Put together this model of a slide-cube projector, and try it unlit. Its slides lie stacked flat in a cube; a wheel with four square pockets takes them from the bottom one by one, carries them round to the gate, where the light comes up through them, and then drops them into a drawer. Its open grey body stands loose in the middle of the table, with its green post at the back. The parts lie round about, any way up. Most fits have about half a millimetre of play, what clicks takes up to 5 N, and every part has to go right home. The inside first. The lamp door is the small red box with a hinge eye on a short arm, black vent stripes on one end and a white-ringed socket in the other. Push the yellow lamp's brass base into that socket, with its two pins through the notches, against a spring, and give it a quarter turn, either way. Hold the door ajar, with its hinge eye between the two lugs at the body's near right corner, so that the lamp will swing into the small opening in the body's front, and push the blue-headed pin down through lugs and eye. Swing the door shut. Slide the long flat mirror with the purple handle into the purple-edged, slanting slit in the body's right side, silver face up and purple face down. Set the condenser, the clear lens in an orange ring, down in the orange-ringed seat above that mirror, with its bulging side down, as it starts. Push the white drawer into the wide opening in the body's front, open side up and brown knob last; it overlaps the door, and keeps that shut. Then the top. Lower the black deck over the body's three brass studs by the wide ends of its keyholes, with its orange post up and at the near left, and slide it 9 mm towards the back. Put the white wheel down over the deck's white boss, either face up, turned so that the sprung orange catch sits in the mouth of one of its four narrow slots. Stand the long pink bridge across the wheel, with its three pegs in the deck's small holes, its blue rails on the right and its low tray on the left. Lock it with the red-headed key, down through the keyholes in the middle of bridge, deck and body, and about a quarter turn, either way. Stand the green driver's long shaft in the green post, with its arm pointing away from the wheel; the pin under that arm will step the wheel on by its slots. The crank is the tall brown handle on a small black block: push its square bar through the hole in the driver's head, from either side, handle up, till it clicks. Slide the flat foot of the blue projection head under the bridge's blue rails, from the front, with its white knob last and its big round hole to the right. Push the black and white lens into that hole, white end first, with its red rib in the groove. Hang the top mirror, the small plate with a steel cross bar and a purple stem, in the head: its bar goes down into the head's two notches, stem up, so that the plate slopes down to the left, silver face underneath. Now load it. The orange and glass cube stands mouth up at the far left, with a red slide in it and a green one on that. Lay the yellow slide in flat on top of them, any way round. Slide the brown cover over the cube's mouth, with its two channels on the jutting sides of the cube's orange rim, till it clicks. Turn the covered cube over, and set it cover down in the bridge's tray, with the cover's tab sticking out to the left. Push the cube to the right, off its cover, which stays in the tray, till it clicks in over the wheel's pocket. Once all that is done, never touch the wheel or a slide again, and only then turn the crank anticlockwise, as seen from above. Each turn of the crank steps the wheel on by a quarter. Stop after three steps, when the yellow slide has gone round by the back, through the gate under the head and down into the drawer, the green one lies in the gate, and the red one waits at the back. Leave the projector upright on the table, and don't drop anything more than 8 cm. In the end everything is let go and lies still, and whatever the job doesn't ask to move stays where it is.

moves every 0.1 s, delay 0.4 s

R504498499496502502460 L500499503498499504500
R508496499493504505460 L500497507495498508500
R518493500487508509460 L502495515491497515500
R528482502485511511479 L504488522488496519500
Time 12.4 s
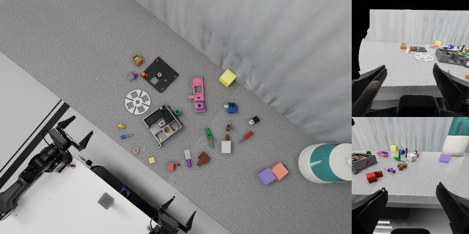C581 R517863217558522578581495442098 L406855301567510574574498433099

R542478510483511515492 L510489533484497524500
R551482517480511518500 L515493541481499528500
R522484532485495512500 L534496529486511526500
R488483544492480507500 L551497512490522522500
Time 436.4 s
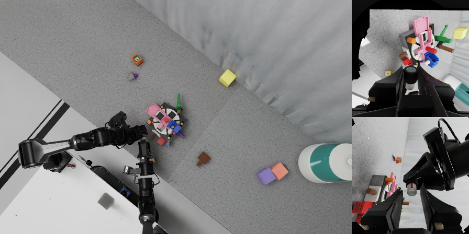C581 R472838282491508599492401507035 L471843289551585514576448540027

R502500482
R503500474
R503501471
R502502480
R502504490
R501505497
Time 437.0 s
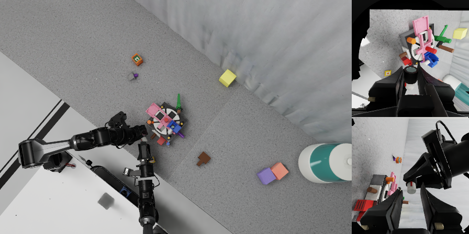C581 R472837278491507599493400506035 L471842289551585514576448540027

R501506498
R501506498
R501505498
R501504499
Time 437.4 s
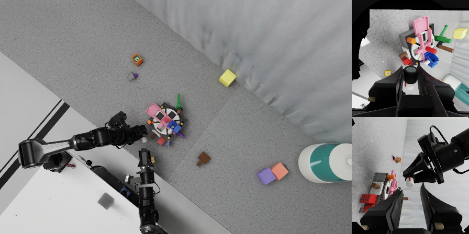C581 R472836274491506599493400506035 L471842289551585514576448540027

R501502500
R501502500
hold
hold
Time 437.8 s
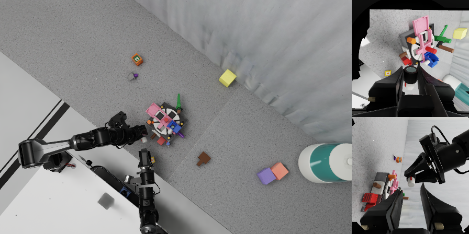C581 R473837273491507599493401507035 L471842289551585514576448540027

hold
hold
hold
hold
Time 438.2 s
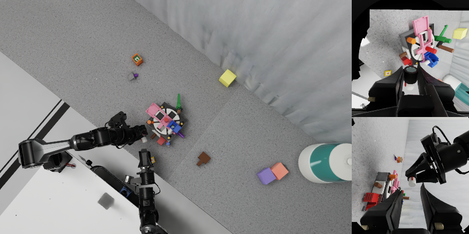C581 R473838273491508599493401507035 L471842289551585514576448540027

R510501501498504503500 L500500500504504501490
R521503502496508505500 L500499500508508502490
R540506501492516512500 L500498500515515505490
R553506500490521517500 L500498499520520507490
R561506497489524525500 L500497499524525509490
R563508495489525530500 L500496500527528510490
R564510495491525534500 L506495501529530511490
R565511496494525536500 L511494502530531512490
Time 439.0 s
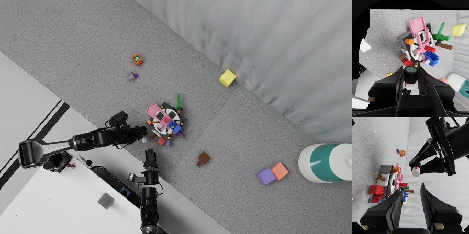C581 R484840273505516599504401515035 L471842290550585518582447523027

R566511495496525536500 L522494502531531513490
R567514495497525536500 L529494502531530514490
R566516495497525536500 L537496501531530514490
R565516495497525536500 L541496501531529514490
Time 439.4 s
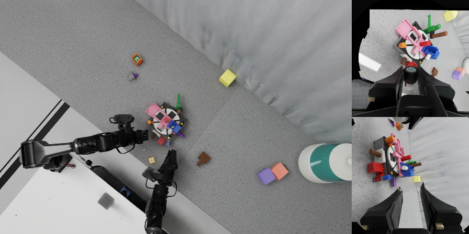C581 R508843271527531591542411518035 L474839290548584526588456481027

R564516494499525536500 L543496500532529513490
R563515493501525537500 L543494500532529513490
R563514493504525538500 L542493499532529512490
R562513494507525538500 L541490500532529511490
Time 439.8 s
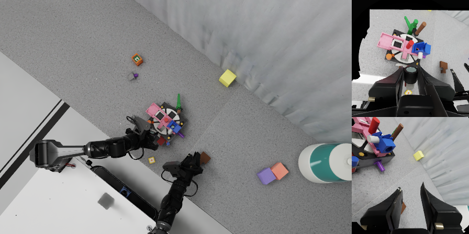C581 R532848269540546579575434501035 L487839290546581535579481441027

R555511495509522534500 L539489500533529511490
R547509496510519531500 L537487501533529510490
R532505497509513524500 L531488502534527511490
R521501498509509519500 L525489504535526512490
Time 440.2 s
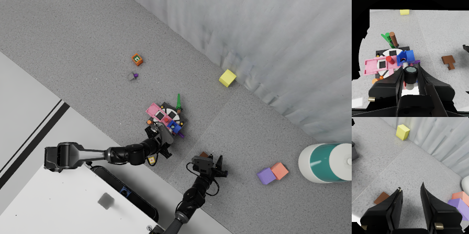C581 R557853266542560568590467473035 L503841288548576543554513417027

R506497501506504512500 L518490504536523513490
R496494503505500508500 L513489505537521514490
R489492505504498506500 L508488504537520514490
R488491505503498505500 L505487504538519514490
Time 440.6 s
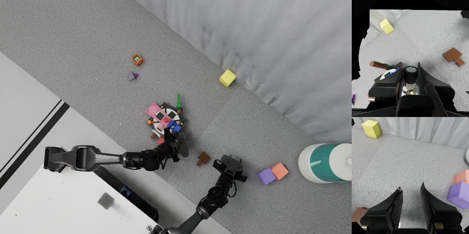C581 R573859263541565564587492452035 L516846287553569550519547414027

R488491505503497504500 L502486503535517513490
R488491504502497504500 L501487502532515512490
R490492503502497503500 L499490502523510507490
R493492502 L498491503516506503490
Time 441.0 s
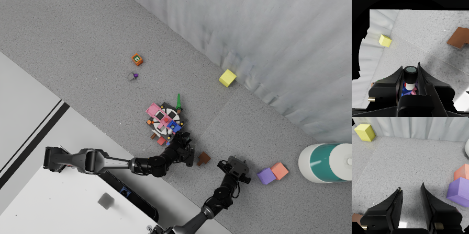C581 R575859263540566564586497449035 L521852286553561559487575435027

R497493501 L497486504510502499490
R499496500 L496479504507500497490
L496474504506499496490
L495472504505499496490
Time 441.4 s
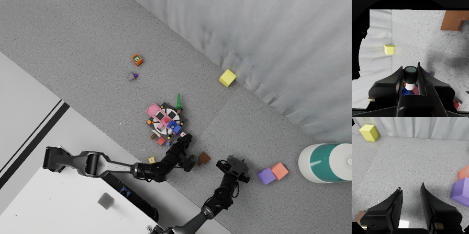C581 R573858264536566566587501451035 L522858285554554564467584458027

L495473504505499496490
L495472504505499496490
L495475503504499496490
L496481503502499497490
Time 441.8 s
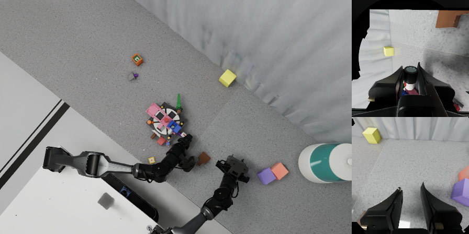C581 R572857264536566566587501452035 L522860286554553565465585460027

L496490503
L498498502
L499502501
L499502501
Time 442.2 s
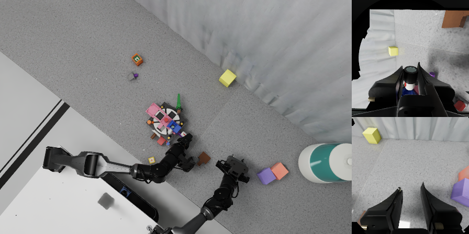C581 R572857264536566566587501452035 L522853286557549567468587463027

hold
hold
hold
hold
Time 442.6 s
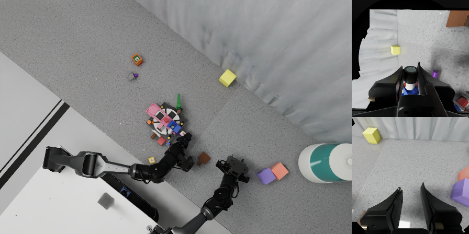C581 R572857264536566566587501452035 L521852286556548567469588463027

L499502501
L498504501500500499490
L497503502
L498500502
L499497502
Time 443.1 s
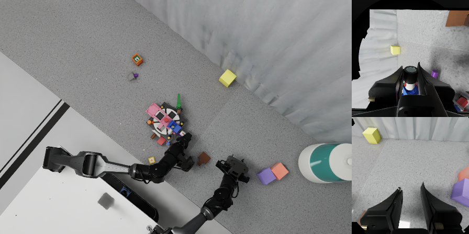C581 R572857264536566566587501452035 L521853286556549567468587463027

L500497502
L501497501
L501498501
L501498500
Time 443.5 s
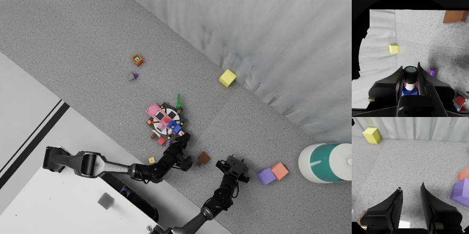C581 R572857264536566566587501452035 L519854287556549567468587463027

hold
hold
hold
hold
hold
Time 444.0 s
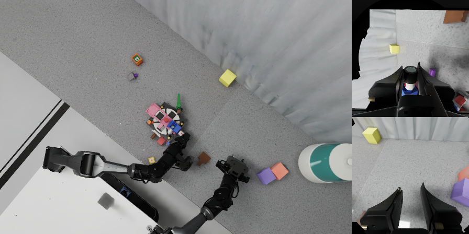C581 R572857264536566566587501452035 L519854287556548567469588463027

hold
hold
L500500501
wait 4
L500500502
L500499503
L500499502
hold
hold
hold
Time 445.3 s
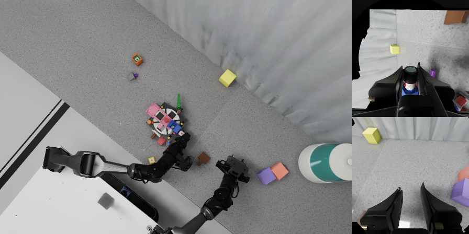C581 R572857264536566566587501452035 L520854287557548567469588463027

L499499501500501500490
L498499502
L498500502
L498501501
L499501501
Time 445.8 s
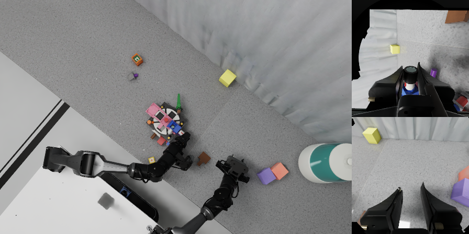C581 R572857264536566566587501452035 L520853287557548567469588463027

L500501502
L500501501
L499501501
L498501501
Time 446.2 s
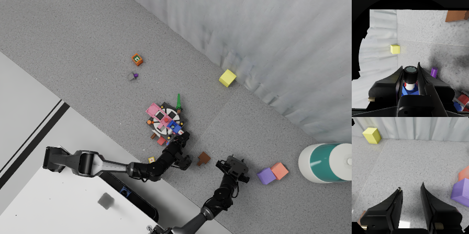C581 R572857264536566566587501452035 L519853288557548566469588464027

L497501502
L498501502
L499500502
hold
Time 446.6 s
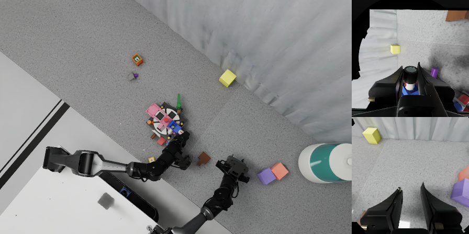C581 R572857264536566566587501452035 L519853288557548566469588464027

hold
L501500500
L502500498
L503499498
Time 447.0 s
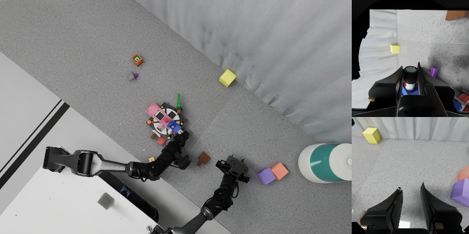C581 R572857264536566566587501452035 L518853288557548566469588463027

L503500497
L503501497
L502501497
L502502498
L501504498
L500505498
L500505498
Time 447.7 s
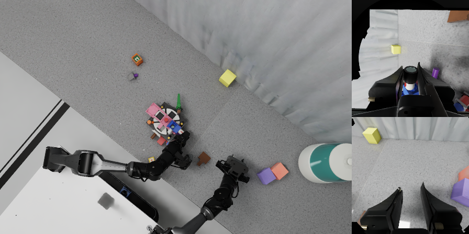C581 R572857264536566566587501452035 L520852288558547566470588463027

L500505498
L500504498
L500502498
hold
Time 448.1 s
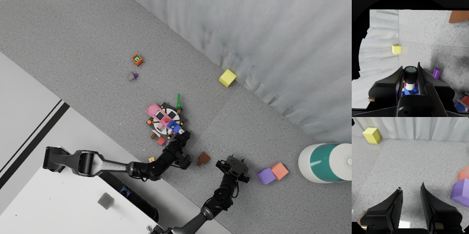C581 R572857264536566566587501452035 L519852288558547567470588464027

hold
hold
L500501498
L500501497
